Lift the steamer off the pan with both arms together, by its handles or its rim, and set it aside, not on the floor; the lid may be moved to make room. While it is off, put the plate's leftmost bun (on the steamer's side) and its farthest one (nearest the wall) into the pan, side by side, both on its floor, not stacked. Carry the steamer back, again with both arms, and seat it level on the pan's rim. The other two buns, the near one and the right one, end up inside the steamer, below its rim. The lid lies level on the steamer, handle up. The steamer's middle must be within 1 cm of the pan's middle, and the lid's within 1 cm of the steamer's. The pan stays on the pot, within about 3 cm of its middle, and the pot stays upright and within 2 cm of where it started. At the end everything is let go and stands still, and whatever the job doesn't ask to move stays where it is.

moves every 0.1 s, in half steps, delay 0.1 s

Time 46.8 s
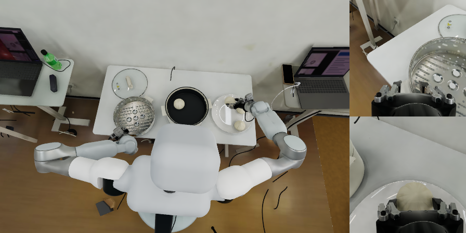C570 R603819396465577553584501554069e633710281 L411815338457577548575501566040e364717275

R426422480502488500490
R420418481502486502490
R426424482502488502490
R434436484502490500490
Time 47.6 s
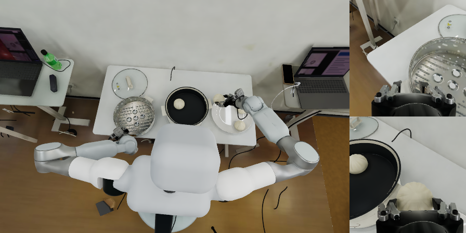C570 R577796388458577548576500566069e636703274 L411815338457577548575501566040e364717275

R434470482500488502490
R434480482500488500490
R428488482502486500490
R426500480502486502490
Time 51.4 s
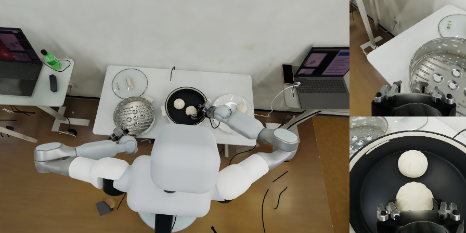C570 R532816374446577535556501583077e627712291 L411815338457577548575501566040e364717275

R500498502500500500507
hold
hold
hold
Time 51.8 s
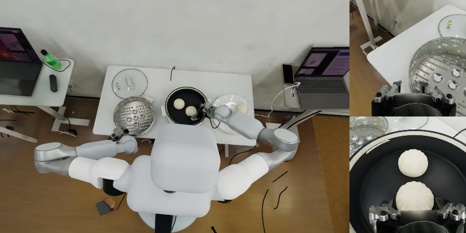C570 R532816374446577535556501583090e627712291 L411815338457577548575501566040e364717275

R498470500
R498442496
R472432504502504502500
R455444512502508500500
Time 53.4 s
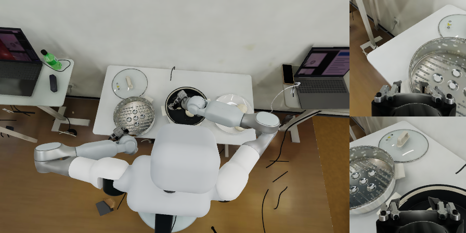C570 R494796383452577543567500574056e609712314 L411815338457577548575501566040e364717275

R429510512500504498492
R425514512500504500500
R429524512500506500500
R430532508e431512536
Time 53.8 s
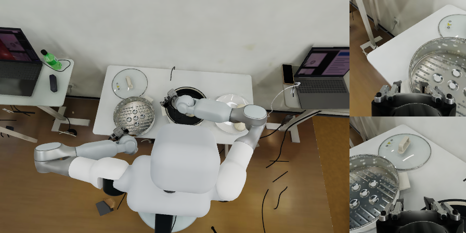C570 R481798387455577545571500571042e597712322 L411815338457577548575501566040e364717275

R432538506500504500500e430510532
R441542509500504498500
R460526501
R466528501500502500500
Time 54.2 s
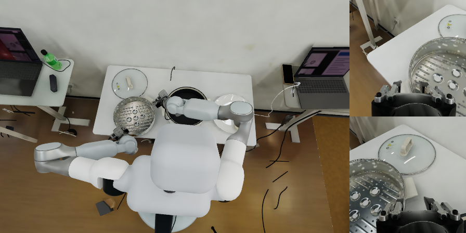C570 R470804389456577547573500569042e584715328 L411815338457577548575501566040e364717275

R468530507
R466534501498502500500
R478520498
R482516500
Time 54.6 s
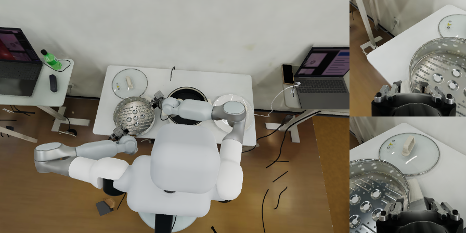C570 R464809390457577547574500567042e578719329 L411815338457577548575501566040e364717275

R484516503500502500500
R484518501
R486516499
R488516501500502500500
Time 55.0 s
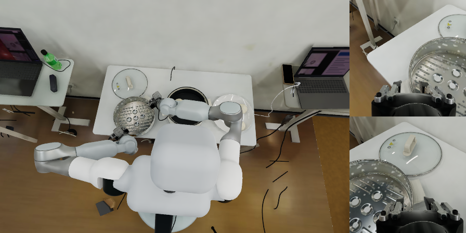C570 R461812391457577547574500567042e575721330 L411815338457577548575501566040e364717275

R488514501
R488514499
R490512501
R494510499
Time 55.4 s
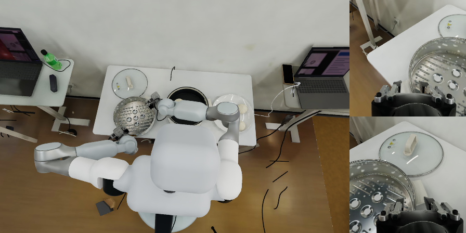C570 R459814391458577548575500566042e572722330 L411815338457577548575501566040e364717275

R498506498
hold
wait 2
R498520500 L491516511
R496536502 L482532522
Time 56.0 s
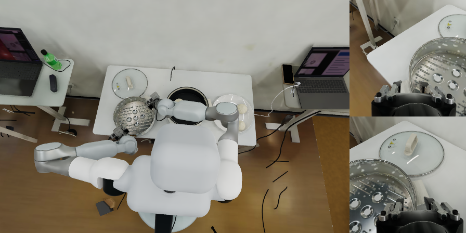C570 R458815391457577548575500566042e571723330 L411815338458577548575500566040e364717275

R496546502 L474542524
R494546503 L474542524
R494544503e487536489 L476540522
R496540500e489538487 L476536520
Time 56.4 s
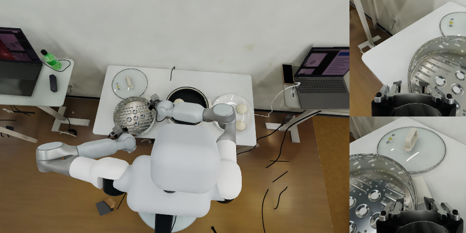C570 R458823392458577548575500566042e568727329 L407823343458577548575500566040e365719276

R498524498498502500460 L485520511500498502460
R498510498500502500460 L492508503500498502460e501510492
R498500500500500500470 L500502500500500500471e499508490
R498500498500500502490 L498502498500500500490
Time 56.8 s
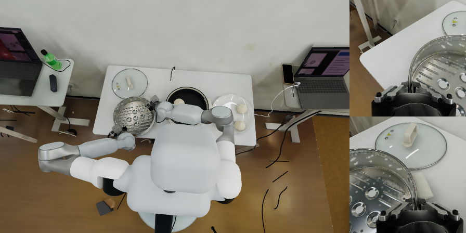C570 R458827393458577549576500566011e567731328 L405826346457576548575500567010e365721276

R498500496500500500491 L498502498500500500490
R498500496500500500491 L498502498500500500490
R498500496500500500491 L500500498
R498476496 L500476500
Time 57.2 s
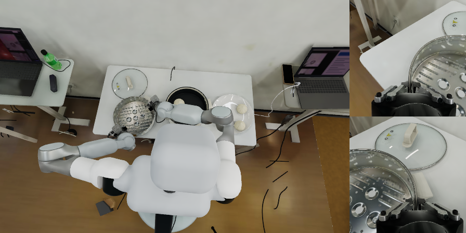C570 R458827393458577549576500565010e567731328 L405826346457576548575500567010e365721275

R498450498 L500450500
R499418506 L501422508
R501404510 L501408510
R499436508 L501440510
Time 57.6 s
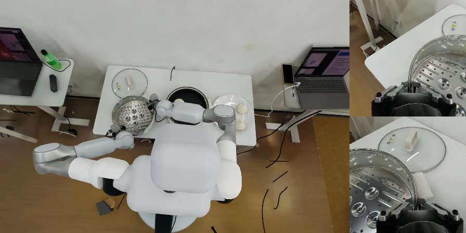C570 R457818391458577548576500565010e569728329 L404817344457577547575502567010e364716274

R501472508 L503474510
R502494504 L503494506
R502496504 L503496506
R502496504 L503496506
R500494504 L503494506
R500496504 L501496506
R500496504 L500496504
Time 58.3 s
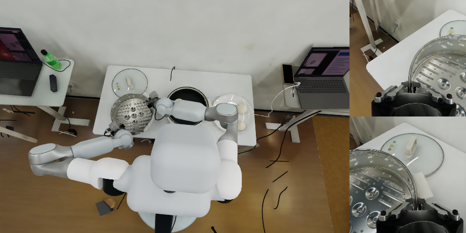C570 R457812392458577548575500566010e571724329 L404812345457577547575501567010e363713272

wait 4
R500476500 L502476500
R500452500 L502452500
R506424503 L508424503
R514408503 L516410503
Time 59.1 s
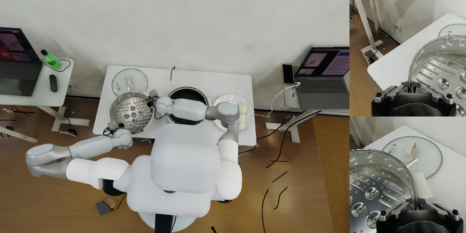C570 R457806392458577548576500565010e573721330 L404805345457577547574501567010e362710271

R537408505 L533410509502504500490
R553414506500502500491e552430498 L547418514
R566438500500512500491e554438493 L550442520500512498490
R570452496502518500491 L543456528500518500490
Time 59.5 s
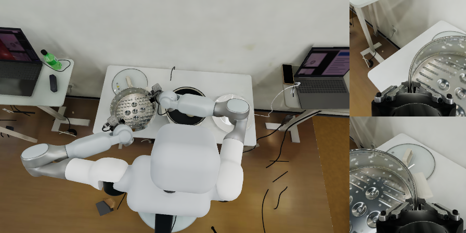C570 R465790392459577549577501564010e580712330 L411789347458577549576500565010e362707271

R545478492502510500491 L527480514500512500490
R543482492500510500491 L529486514500510500490
R557482491500514500491e537472487 L538486519500514500490
R569482490500516500491e547470482 L546486524500516500490
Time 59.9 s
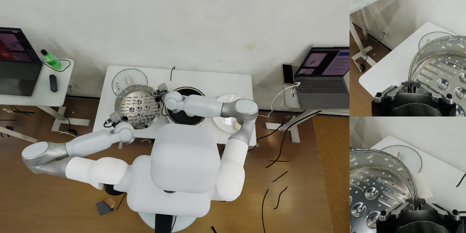C570 R474785391463577552582500557010e587708328 L416784350463576552581500558010e362707274

R571486490500514498491 L550490522498516500490
R569492490500514500491 L552494522498516500490
R569494490500514500491 L552496522500514502490
R569498488500512500491 L554500521500514502490e520486565
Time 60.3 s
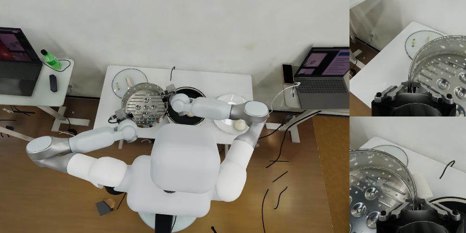C570 R489782389470577557589500546010e597704323 L427781356469576557588500547010e364708282

R569500490500512500491 L552500524498514502490
R569500488500514500491 L552502524498514500490
R567500488500514500491 L552502524500514500490
R567502486498514500491 L552504522500514500490
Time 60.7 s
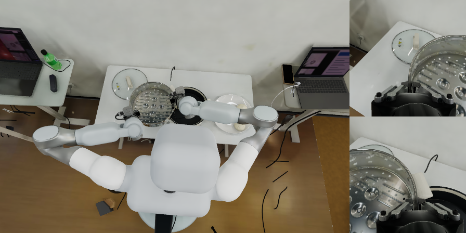C570 R503781388476576560593500537010e606703317 L438781360475576560592500539010e369707293

R567504486498514500491 L554502523498514500490
R567502486500514500491 L554502523498514500490
R567502486500514500491e543516458 L554502525500514500490
R565504486498512500491e540518456 L554504523500514500490
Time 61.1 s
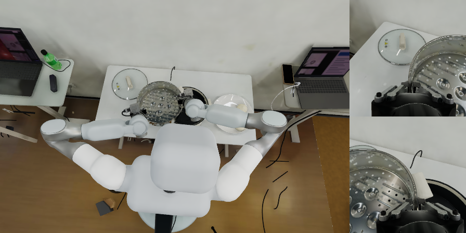C570 R516781386482576562596500528010e613703311 L448781365481576562596500529010e373708302

R565504486498514502491 L554502523500514500490e530490546
R565504486500514502491 L556502525498514500490e532484547
R565502486500514500491 L556500525500514502490
R565504484498514500491 L556502525500516502490
